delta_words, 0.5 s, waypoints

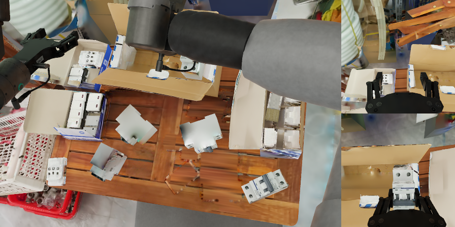R -126 667 357, 8 95 31, 97 0 -26, 37. L -390 562 373, 16 56 81, 98 3 -21, 72. Camera 839, -24 92 30, 97 25 0

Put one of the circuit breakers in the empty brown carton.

R left 3 down 8 near 5 tipaway 0 close 13
